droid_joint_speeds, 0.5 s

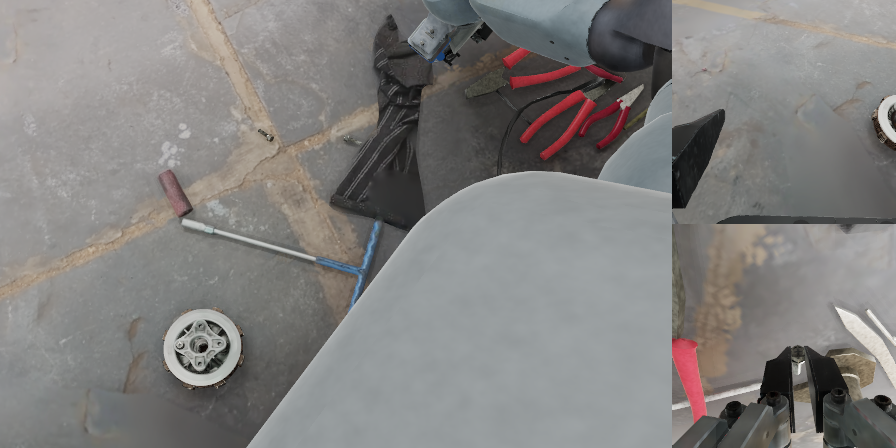R joints -49 39 -6 53 -46 -9 -50, 348 -666 48, 6 -41 -91, 99 -7 9, 10. L joints 115 -74 -29 -123 -10 14 -1, 295 202 237, 80 -14 -58, -16 -99 1, 101. Camera 88 28 1203, 19 -25 -95, -80 -61 0

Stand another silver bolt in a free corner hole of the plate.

[-0.12, -0.05, 0.07, 0.19, 0.05, -0.11, 0.02, 1.00, 0.00, 0.00, 0.00, 0.00, 0.00, 0.00, 0.00, 0.00]
